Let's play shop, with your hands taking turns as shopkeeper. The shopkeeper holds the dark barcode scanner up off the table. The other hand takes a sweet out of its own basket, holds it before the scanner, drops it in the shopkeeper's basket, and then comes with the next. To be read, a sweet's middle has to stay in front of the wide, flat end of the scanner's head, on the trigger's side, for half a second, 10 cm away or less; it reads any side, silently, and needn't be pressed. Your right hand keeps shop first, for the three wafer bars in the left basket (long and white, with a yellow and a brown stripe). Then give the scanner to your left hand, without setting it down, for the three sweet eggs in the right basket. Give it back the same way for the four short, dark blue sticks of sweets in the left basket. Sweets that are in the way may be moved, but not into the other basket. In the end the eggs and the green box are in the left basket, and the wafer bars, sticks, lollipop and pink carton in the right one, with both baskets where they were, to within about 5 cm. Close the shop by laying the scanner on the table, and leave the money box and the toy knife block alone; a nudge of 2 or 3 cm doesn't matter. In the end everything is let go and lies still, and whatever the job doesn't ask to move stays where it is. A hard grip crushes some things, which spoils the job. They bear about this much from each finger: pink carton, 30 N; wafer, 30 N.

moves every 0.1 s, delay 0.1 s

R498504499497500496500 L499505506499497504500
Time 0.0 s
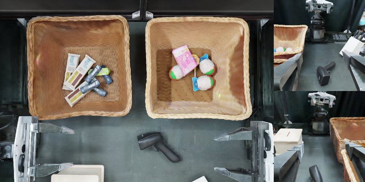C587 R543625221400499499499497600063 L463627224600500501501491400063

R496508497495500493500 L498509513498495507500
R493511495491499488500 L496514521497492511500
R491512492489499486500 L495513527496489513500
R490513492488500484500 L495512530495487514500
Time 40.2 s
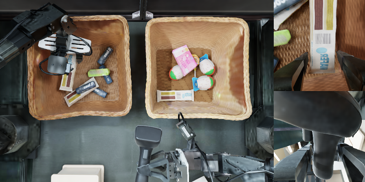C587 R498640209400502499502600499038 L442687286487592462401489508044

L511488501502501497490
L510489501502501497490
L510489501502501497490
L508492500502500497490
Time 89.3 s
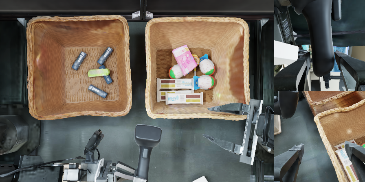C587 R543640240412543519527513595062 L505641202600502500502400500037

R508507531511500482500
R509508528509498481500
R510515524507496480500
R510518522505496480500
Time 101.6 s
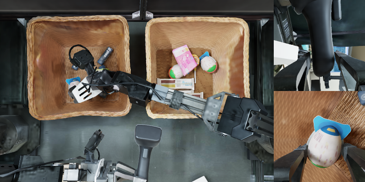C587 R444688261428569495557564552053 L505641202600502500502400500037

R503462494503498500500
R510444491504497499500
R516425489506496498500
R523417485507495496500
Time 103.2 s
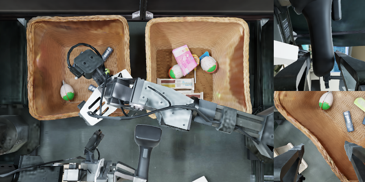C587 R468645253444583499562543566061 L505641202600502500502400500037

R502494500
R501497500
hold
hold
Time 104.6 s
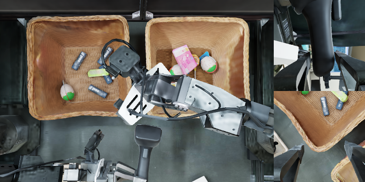C587 R492640256452587503561531572061 L505641202600502500502400500037

R541506510503499493500
R531506509502500495500
R531507508502499495500
R535507508502499494500
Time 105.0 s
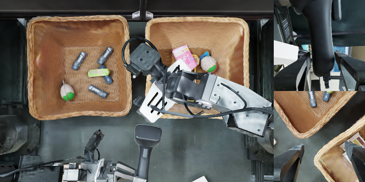C587 R504640258456590506561525575061 L505641202600502500502400500037

R540507509502499493500
R530507508502500494500
R530510508502499494500
R534513509502499493500
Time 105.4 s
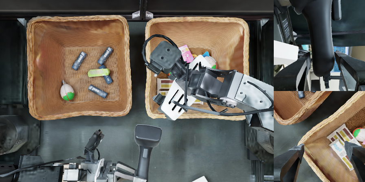C587 R516640260460591508561519577061 L505641202600502500502400500037

R539513512502499492500
R527512510501500494500
R526517511501500494500
R529522513501499493500
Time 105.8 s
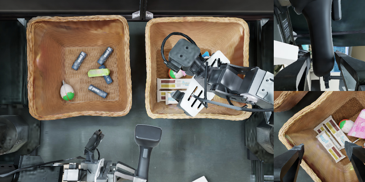C587 R527641263465593511560513579061 L505641202600502500502400500037

R534525516502499492500
R523520512501500494500
R522522513501500495500
R524527514501499494500
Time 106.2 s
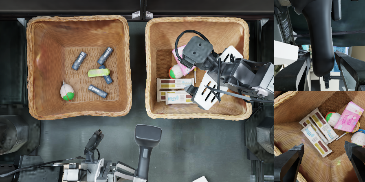C587 R537646268470595513559507581061 L505641202600502500502400500037

R529532518502499493500
R522526515501500494500
R522526514501500494500
R525528515501499493500
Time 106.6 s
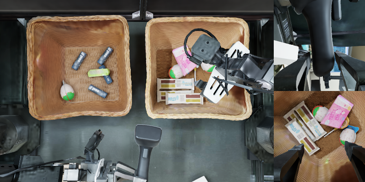C587 R545652272475595516557501582061 L505641202600502500502400500037

R528531518501500493500
R523526514501501494500
R520524511500500495500
R517522509500499495500
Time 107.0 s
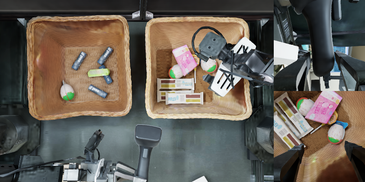C587 R554659277479596519555495583061 L505641202600502500502400500037

R516521510500500495500
R514519508499501496500
R511517507499501496500
R509515506499501497500
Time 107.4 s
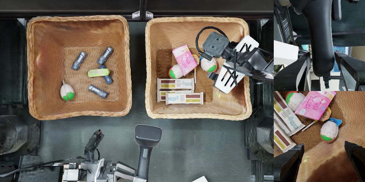C587 R558662280482596521554492584061 L505641202600502500502400500037

R506513503498500497500
R505512503498500497500
R506513503498501497500
R508515504498501497500
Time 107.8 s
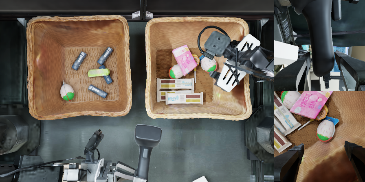C587 R560664281483596522553491584061 L505641202600502500502400500037

R509515504499501497500
R507514503498501497500
R504512501498501497500
R502510501498501497500
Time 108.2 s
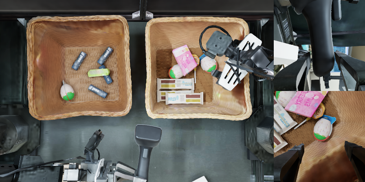C587 R562665282484596522553489584061 L505641202600502500502400500037

R501510501498501498500
R501511500497501498500
R500510499497501498500
R501509500498501498500
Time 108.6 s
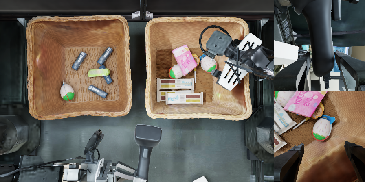C587 R562666282484596522553489584061 L505641202600502500502400500037

R501506500
R501503500
R501502500
hold
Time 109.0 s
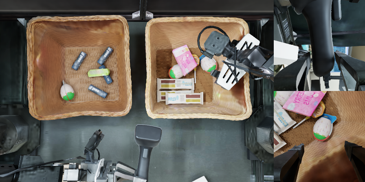C587 R562667282486597521553489584061 L505641202600502500502400500037

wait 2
R501507500498501496500
R502514500497501491500
R501520501495501486500
R499522500495501483500
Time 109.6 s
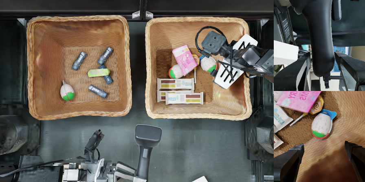C587 R564672282494598518555488583061 L505641202600502500502400500037

R499526501494501481500
R500529501494500480500
R501533503495500484500
R501535505497499487500
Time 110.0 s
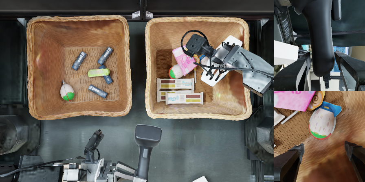C587 R566683282517598510553482583061 L505641202600502500502400500037

R499522505499499493500
R498520505500499497500
R498523506
R498520505
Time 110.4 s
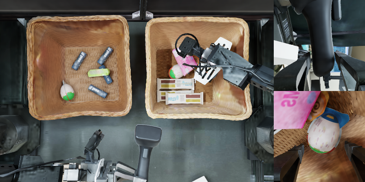C587 R567693284526596507552480583061 L505641202600502500502400500037

R501514503
R501505502
R502501501
hold
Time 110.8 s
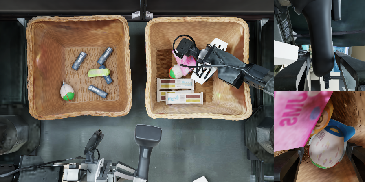C587 R566698285526596508551480583061 L505641202600502500502400500037

hold
R502500501500500499460
R502500501500500499460
R501499501500500500460
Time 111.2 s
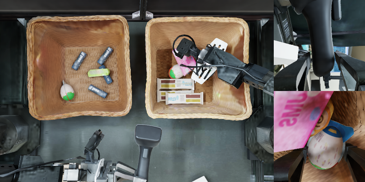C587 R566698285526596508551479583047 L505641202600502500502400500037

R500498501500500500460
R500498500500500500460
R500498501500500500460
R497485497
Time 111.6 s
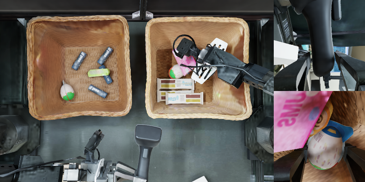C587 R566698285527596508551479583046 L505641202600502500502400500037

R494472494501499501490
R484457489502496505490
R476449485503494509490
R467446480504491513490
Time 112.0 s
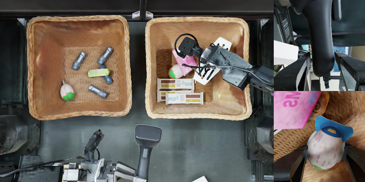C587 R565689283526596508551480583046 L505641202600502500502400500037

R462445476504490515490
R459446474505488516490
R458446473505488517490
R457445473505488517490
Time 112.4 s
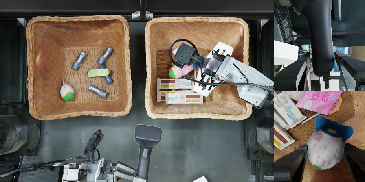C587 R553670274507599515544484588046 L505641202600502500502400500037

R457445473505488517490
R457446472505487517490
R457446471504487518490
R457447470504487518490
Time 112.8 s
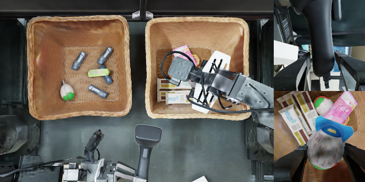C587 R541656266489598518536487592046 L505641202600502500502400500037

R456447470504488518490
R455447469505488518490
R454448468505487518490
R454447467505488518490
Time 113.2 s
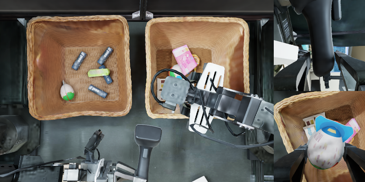C587 R527640257468593520525488596046 L505641202600502500502400500037

R455447468504488518490
R460453470504489517490
R464460473503490515490
R472471480502492511490
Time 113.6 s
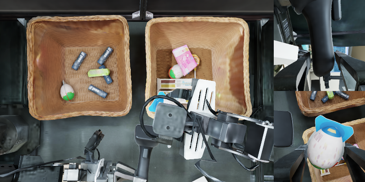C587 R514624248449584519516488598046 L505641202600502500502400500037

R479478485502494508490
R487486490501497505490
R491491492501498503490
R494494494
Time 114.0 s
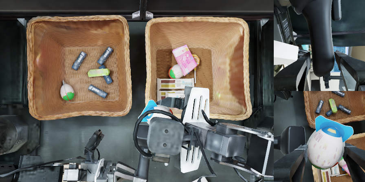C587 R509619244443580518512487598046 L505641202600502500502400500037

R495495495
R495495495
R495494495
R496497495
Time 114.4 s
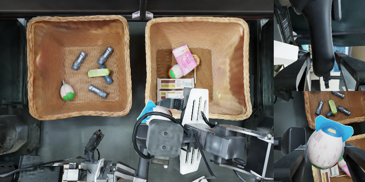C587 R508618244442580518511486598046 L505641202600502500502400500037

R497498497
R499499499
hold
hold
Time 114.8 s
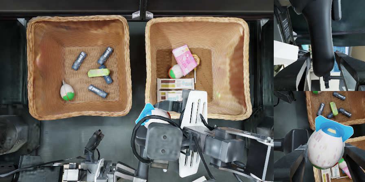C587 R507618243441579517511486598046 L505641202600502500502400500037

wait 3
R491505506500499501490
R482510513
R474515521500499502490
R471518527501499502490
R474516525501499502490
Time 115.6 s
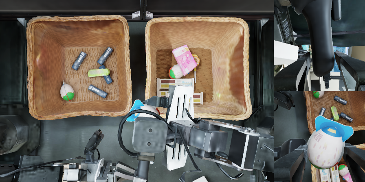C587 R501621246440578516509487599046 L505641202600502500502400500037

R473516524501499503490
R472516525
R470517526500499503490
R470517527500499503490
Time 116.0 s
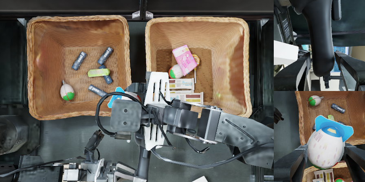C587 R490628253437576515507486599046 L505641202600502500502400500037

R470516528501499503490
R471515527501499503490
R471517527501499503490
R471516527501499504490
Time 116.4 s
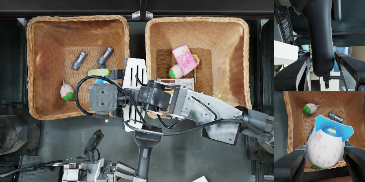C587 R479635260435574514505486599046 L505641202600502500502400500037

R472516526501499503490
R473518523501499503490
R473521519501499503490
R475520517500499504490
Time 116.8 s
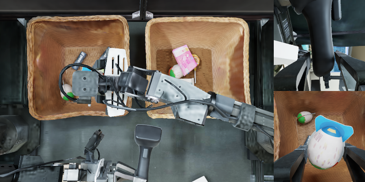C587 R468643267432573513504485599046 L505641202600502500502400500037

R477522513501499504490
R478524510501499504490
R478525509501499504490
R478526506501499504490
